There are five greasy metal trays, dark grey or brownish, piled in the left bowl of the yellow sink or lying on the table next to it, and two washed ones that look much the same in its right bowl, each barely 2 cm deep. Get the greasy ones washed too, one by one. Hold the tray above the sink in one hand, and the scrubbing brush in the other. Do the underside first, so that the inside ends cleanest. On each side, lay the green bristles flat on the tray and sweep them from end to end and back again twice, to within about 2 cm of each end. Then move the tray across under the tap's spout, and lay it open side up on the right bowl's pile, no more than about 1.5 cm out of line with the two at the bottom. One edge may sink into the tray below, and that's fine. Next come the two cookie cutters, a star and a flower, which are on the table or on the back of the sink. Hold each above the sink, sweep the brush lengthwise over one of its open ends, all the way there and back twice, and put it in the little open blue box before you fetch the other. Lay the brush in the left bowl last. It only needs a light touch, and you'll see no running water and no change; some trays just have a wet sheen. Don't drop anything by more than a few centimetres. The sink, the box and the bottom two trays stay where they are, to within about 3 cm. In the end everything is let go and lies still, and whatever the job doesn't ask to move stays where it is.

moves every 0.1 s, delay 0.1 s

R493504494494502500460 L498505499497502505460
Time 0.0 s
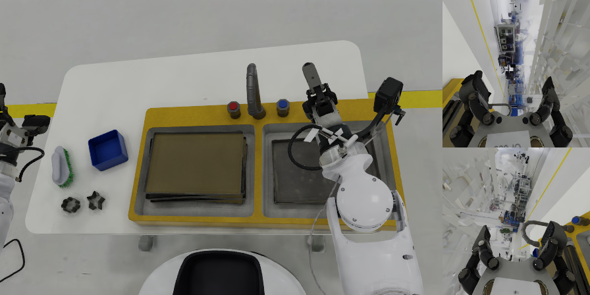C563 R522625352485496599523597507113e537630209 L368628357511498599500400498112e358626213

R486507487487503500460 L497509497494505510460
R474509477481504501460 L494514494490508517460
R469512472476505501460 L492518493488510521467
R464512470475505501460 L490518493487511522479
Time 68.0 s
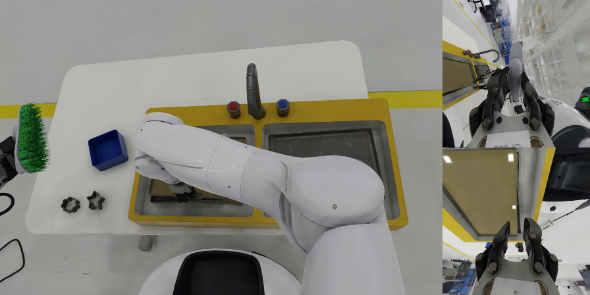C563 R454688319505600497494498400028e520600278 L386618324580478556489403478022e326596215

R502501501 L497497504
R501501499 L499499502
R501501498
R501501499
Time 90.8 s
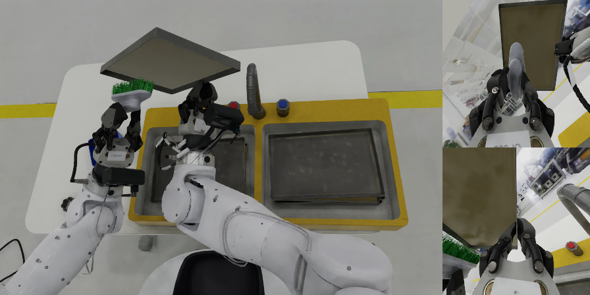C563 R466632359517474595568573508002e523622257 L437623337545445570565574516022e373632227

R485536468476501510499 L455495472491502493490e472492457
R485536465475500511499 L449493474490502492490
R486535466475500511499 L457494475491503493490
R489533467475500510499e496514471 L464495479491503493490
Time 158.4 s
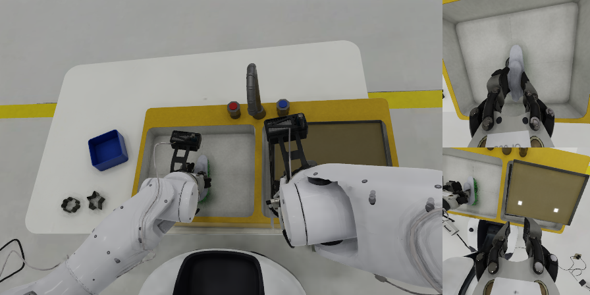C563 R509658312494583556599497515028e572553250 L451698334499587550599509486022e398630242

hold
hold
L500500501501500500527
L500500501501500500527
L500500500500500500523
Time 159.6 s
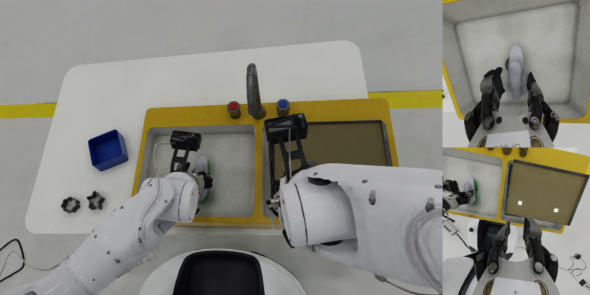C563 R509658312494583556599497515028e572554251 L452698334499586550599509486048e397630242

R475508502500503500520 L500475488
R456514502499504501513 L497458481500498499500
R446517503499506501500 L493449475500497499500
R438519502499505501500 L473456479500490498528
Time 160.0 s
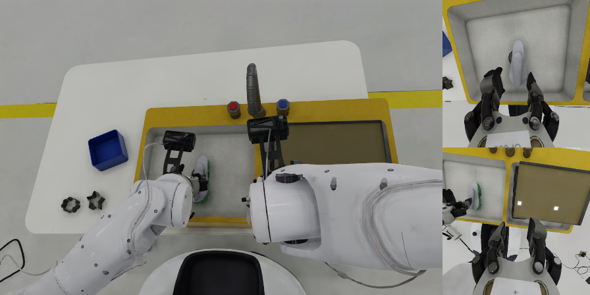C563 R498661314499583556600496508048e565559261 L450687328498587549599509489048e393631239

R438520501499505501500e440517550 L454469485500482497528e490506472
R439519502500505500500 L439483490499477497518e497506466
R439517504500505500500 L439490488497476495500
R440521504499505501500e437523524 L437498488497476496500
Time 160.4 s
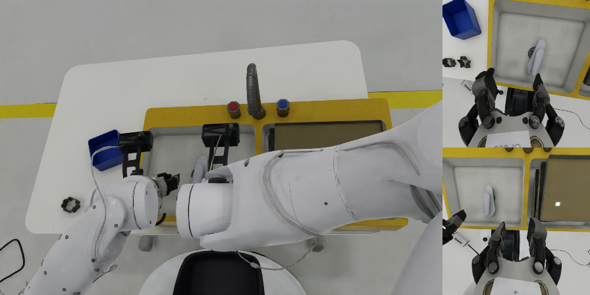C563 R476668317504583556600496498048e544568279 L431675322489588547599505513075e388633230

R442524507500505501500e438524517 L435504489498475497500e504502471
R448531510501504500500 L437515485497476497500e513502466
R451537511500503500500 L442523481497477495500
R465535510 L445531480498478496500
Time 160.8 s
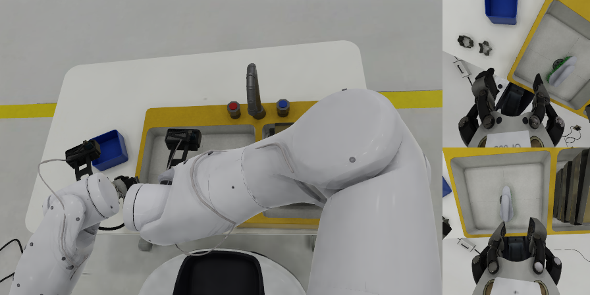C563 R453681322508583555600496491048e520578286 L403679317479590537587500549075e389634219

R475529509e460507499 L446535481498479498500e515498478
R490516506e472494501 L457533482497484498500e523498483
R497503504 L470528484497487497500
R500498504 L484515491498493499500
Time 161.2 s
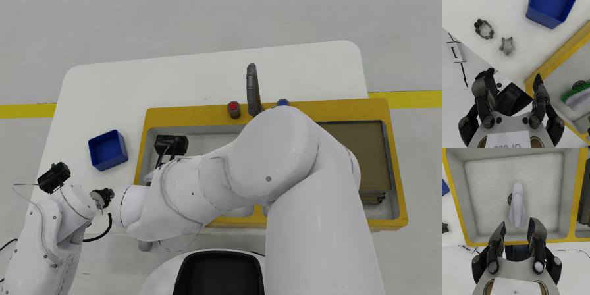C563 R447688324508583555599497491048e508582286 L386690312474592531575499566075e392633212

Re496495501 L493505496e507499499
Re496496501 Le507499499
R500499502
hold
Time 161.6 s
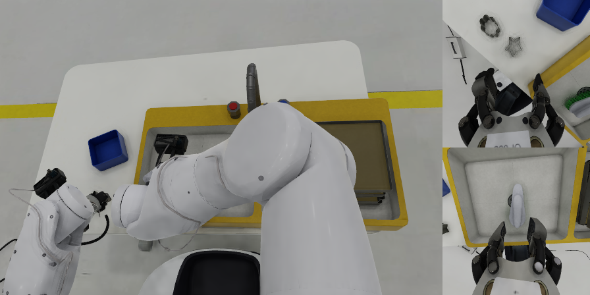C563 R447688324508583555600496491048e507580286 L384692311473592529573500569075e394633212

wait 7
R500506504
R501511507500501500500
R502519510
R501524511e481505496
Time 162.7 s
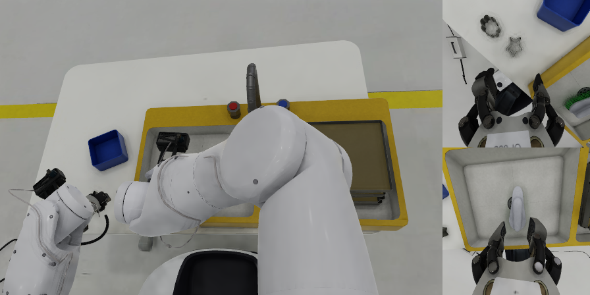C563 R447691327508583555599497490048e505581286 L383692311473592529572500569075e394633212

R502526513e479507495
R502524515
R502518511
R501512504
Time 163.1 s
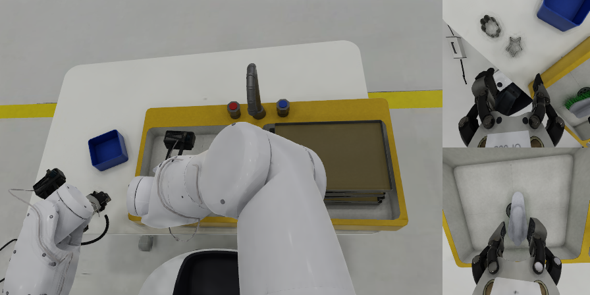C563 R448700332509583555599497489048e499585285 L383692311473592529572500569075e394633212

R499505501500501500460
R500502499500501500460
R500501498500500500465
R500502498499500500474
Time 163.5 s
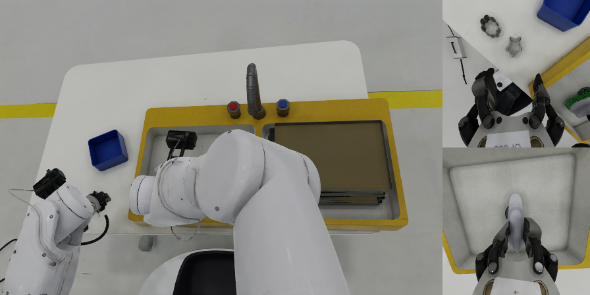C563 R448702334509583555599497488027e498587284 L383692311473592529572500569075e394633212

R499502498499500500475
R500502498500500500475
R500502497
R500502497
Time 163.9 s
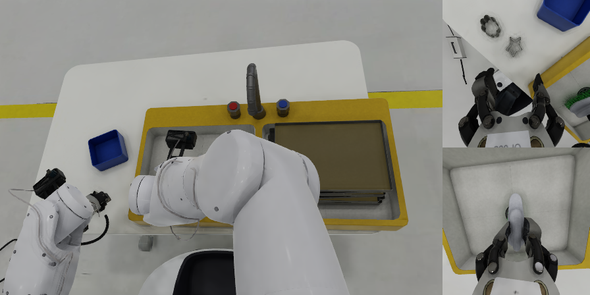C563 R448702334509582556599497488026e498587284 L383692311473592529572500569075e394633212

R500502497
R500502497
R500502497
R500502497
R500502497
R500502497
R500502497 L496504504
R500502497 L493509507
R500502497 L487513512e512500511
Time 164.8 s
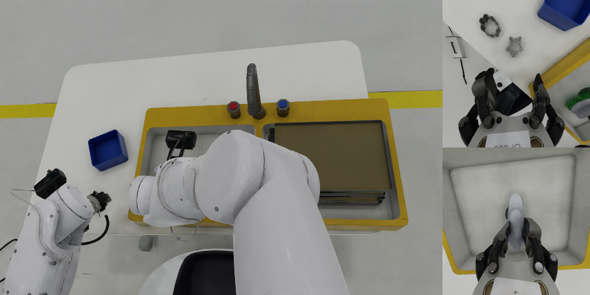C563 R448702334509582556599497489026e498587284 L382694312474592528572500569075e395633213

R500502497 L483516515e512500514
R500502497 L485520514
R500502497 L485521514
R500502497 L487524512
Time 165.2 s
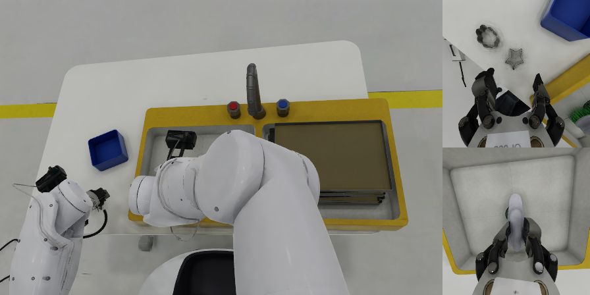C563 R448702334509582556599497489026e498587284 L377702317474592528573500569075e397633218

R500502497 L488525510
R500502497 L493519506
R500502497 L496511504
R500502497 L498504504501500500494
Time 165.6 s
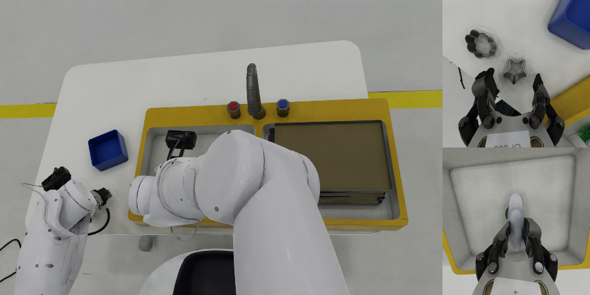C563 R448702334509582556599497489026e498587284 L374710319473592528572500569075e396634222

R500502497 L499500502501500500494
R500502497 L499499502500500500488
R500502497 L500499502500500500488
R500502497 L500499502500500500488
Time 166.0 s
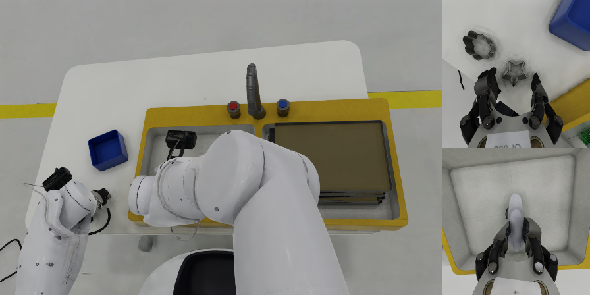C563 R448702334509582556599497489026e498587284 L374711320474592528573500569062e396634222

R500502497 L499498501501500500488
R500502497 L499498501501500500488
R500502497 L499499501500500500488
R500502497 L499499501500500500488
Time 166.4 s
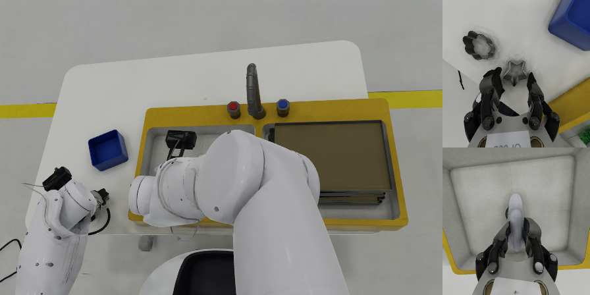C563 R448702334509582556599497489026e498587284 L374711320474592529573499569048e396634222

R500502497 L499499502500500500488
R500502497 L499499501500500500494
R500502497 L499499501500500500494
R500502497 L499499501501500500494
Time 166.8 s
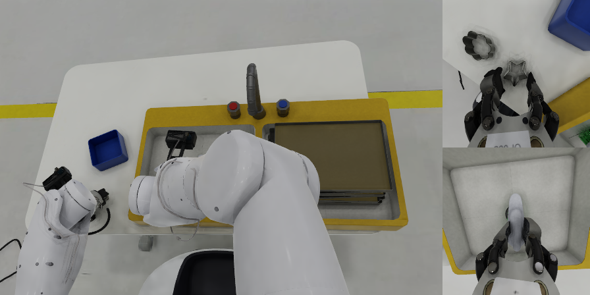C563 R448702334509582556599497489026e498587284 L374711320474592528573499569047e396634222

R500502497 L500499501501500500504
R500502497
R500502497
R500502497
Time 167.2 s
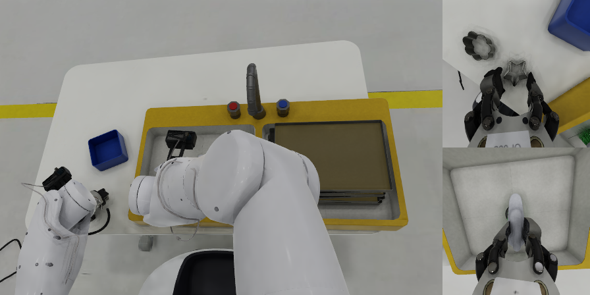C563 R448702334509582556599497489026e498587284 L374711320474592529573499569047e396634222

R500502497
R500502497
R500502497
R500502497 L500484501500504500500
R500502497 L500469501500508500500
R500502497 L499448502500513500500
R500502497 L501437501498516498500
R501487495 L507440506493515491500
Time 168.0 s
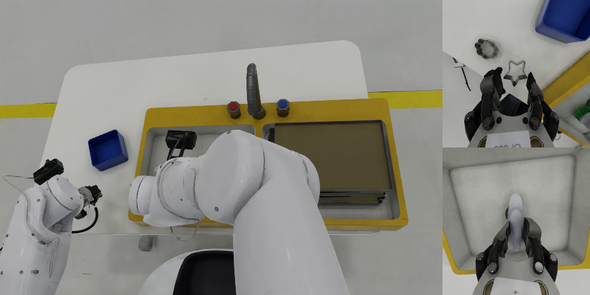C563 R448702334509582556599497489026e498586284 L375697319480593530581499558047e389633220

R503473494 L513449509488513485500
R505451496501500503478 L514456515486510483500
R508437497502500505478 L506464504479513484500e368426570
R513434496506499511478e545449509 L504466499474511482500e409423570
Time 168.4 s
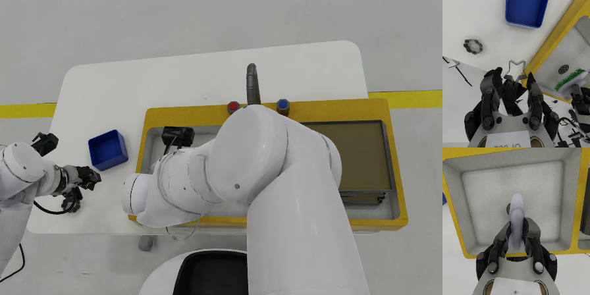C563 R449685330507583556599500489023e508575287 L388679324510598517589484543047e360624236

R516436496510499517490e556456502 L504462502474508480500e442427567
R521453493512500521490 L510460508476504478500e468437560
R520465494513500523490 L517461513479501478500e488448553
R523475491512500523490 L525467514482499479500
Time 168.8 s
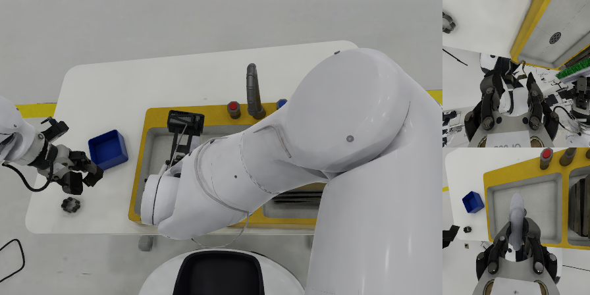C563 R453665329486571569596526493023e526564286 L395669322536592485587473542047e344606255

R523476493512500523490 L531473512484497480500
R524477493512500523490 L540478507484495479500
R523477493512500523490e545514477 L543481506485493480500
R523479492512501523490e541518476 L546483504485491480500
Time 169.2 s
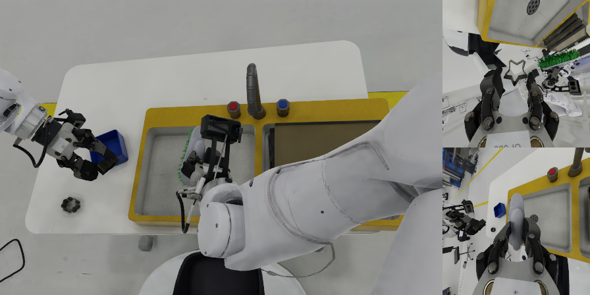C563 R460651327463546581581558504023e544565279 L411658324564570467573459555047e348597269

R524479492512501523490 L549484502484490479500
R523480492512501523490 L551485501484489479500
R523480494512501523490 L551485501484489479500
R503485503511501520490 L542488501487491482500e516512500
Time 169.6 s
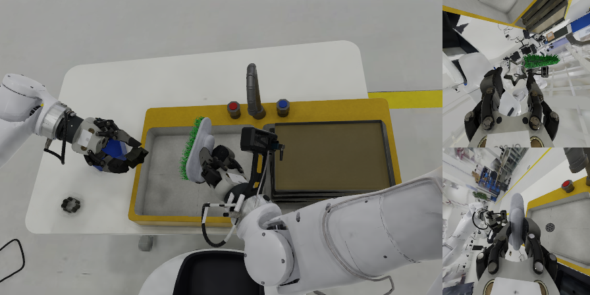C563 R469637323452509587553582521023e555574271 L435650324587536466548456576047e357602272

R484490512510501518490e490535500 L533492501490493486500e511507501
R471495513506499511490e485530504 L514500500495497495500
R474503511501500504490 L504500499
R484502506
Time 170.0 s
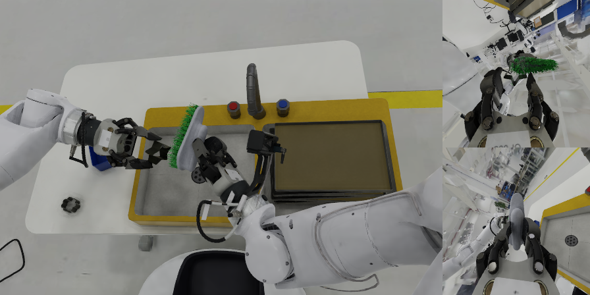C563 R463634328452494588540587528023e553582271 L444648324592522469538458582047e361605272

R493500501 Le496496501
Le497496502
L498502500
hold
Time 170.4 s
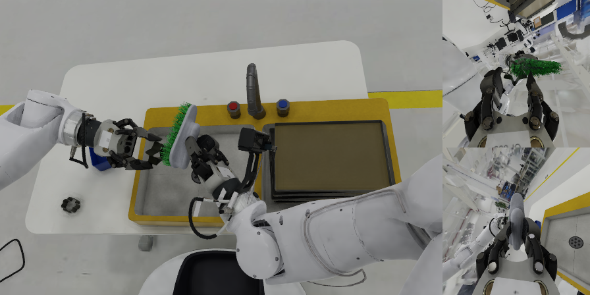C563 R462634328452494587540587528023e551584272 L443648323593521469538458583047e361604272

hold
R499499501
R498500502
R497500502
R496500501
R496500501e502506497
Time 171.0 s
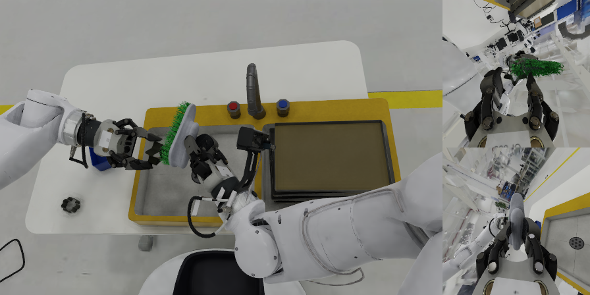C563 R461634329452493587540587528023e551584272 L443648324592522469538458583047e361604272

R497501501e503506496
R500501502
R499501502
R498500502
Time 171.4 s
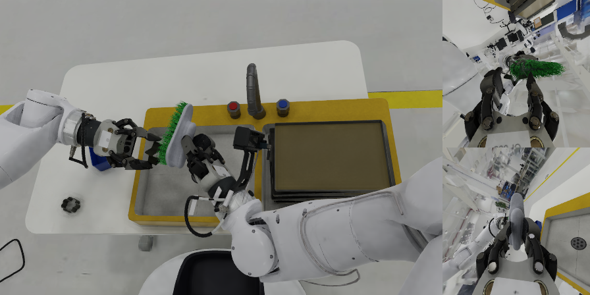C563 R460635329452493587540587528023e551586271 L443648324592522469538458583047e361604272

R497500501
R497501501
R497501502
R497501502
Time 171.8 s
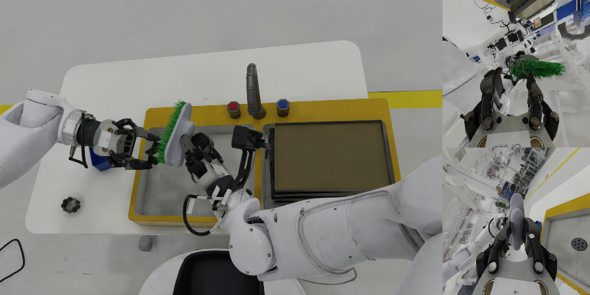C563 R459635330452493587540587528023e550586272 L443648324592522469538458583047e361604272

R500500500
R500500500 L502499499
L502499499
L502499499
R495506487 L502499499
R489512475 L502499499
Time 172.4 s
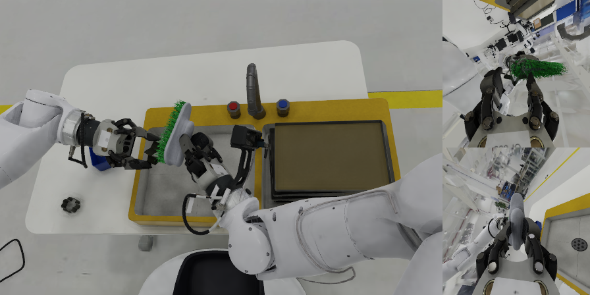C563 R458635329453493588540587529023e549588272 L443648324592522469538458583047e361604272

R485515469
R485515467e498526488
R485515466e500530484
R486517465
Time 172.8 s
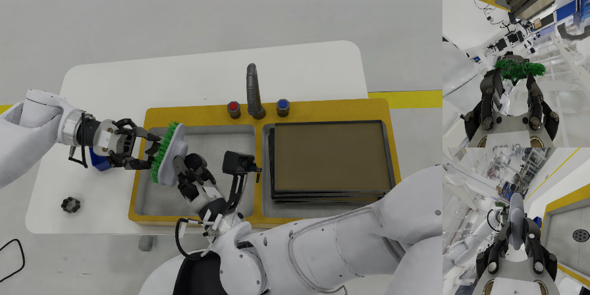C563 R454640319452493588541586529023e547594270 L443649324592522469538458583047e361604272

R491512476
R490510481e499519487
R489510482e500522483
R491509484
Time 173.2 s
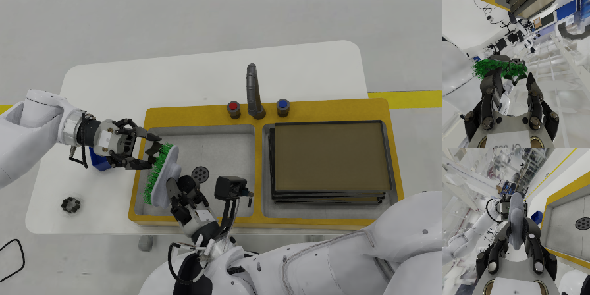C563 R449645309452493588540587529023e546603265 L443648324592522469538458583047e361604272

R495505490
R503495509
R507488525e515492495
R513482534e520488495
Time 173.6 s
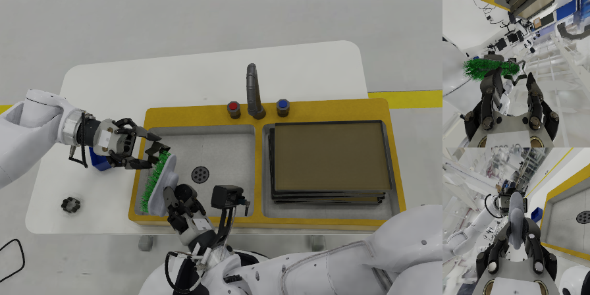C563 R448646309451495587540587528023e547605263 L443648324593522469537458583047e361604272

R517478534
R518479532 L502500498
R518479533
R510485523
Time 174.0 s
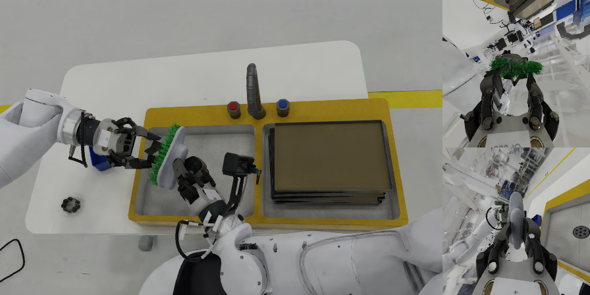C563 R455640321451495587540587528023e553599262 L443648324593522469537458583047e361604272

R507487519
R506489519
R508488517
R507490510e507497495
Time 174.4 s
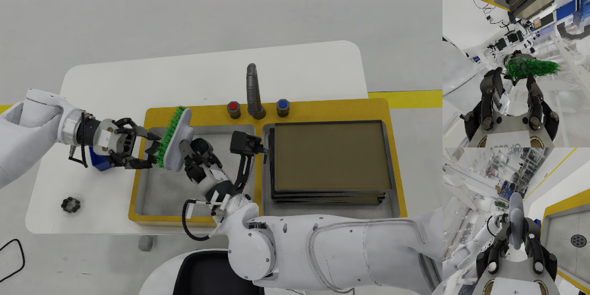C563 R459635329452494587540587528023e556596262 L443648324593522469538458583047e361604272

R497502491e501508494
R490510476
R483517467
R483517466
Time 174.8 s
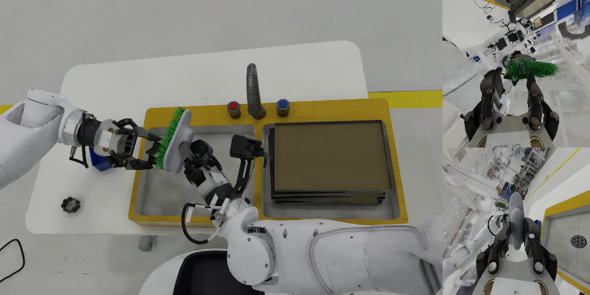C563 R457637325453493588540587529023e556598260 L444648324592522469538458583047e361604272

R482518467
R481518467
R485513479
R488510481e494515491
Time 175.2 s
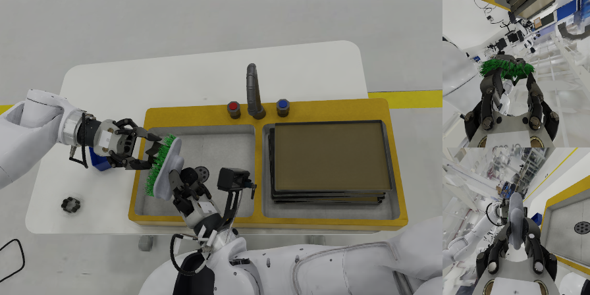C563 R451643314453493588540587528023e551605259 L443648324592522469538458583047e361604272

R490509480e496515488
R492508482
R494505491
R501495510
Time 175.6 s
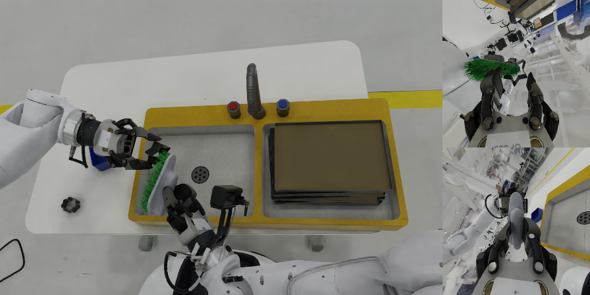C563 R448646308452494588540587528023e549609257 L443648324592522469538458583047e361604272

R507488523
R514481533
R515479533e515485500
R515480528e515487497
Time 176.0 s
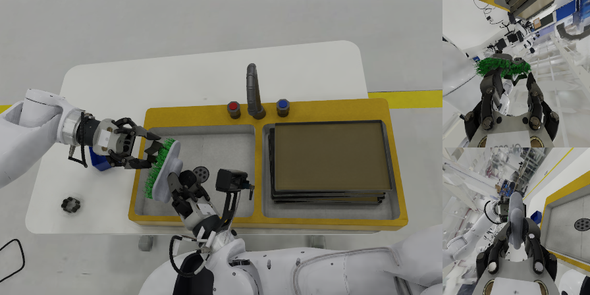C563 R451643315452495587540587527023e552605257 L443648324593522469537458583047e361604272

R514483522
R509487519
R506489515
R506491510
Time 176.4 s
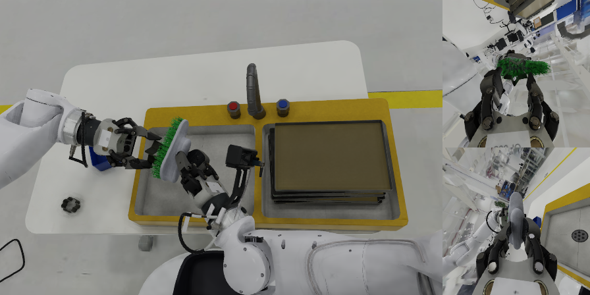C563 R456639324452495587540587528023e556601257 L443648324593522469538458583047e361604272

R506491508
R504494507
R502494508 L498501500
R501495508 L498501501
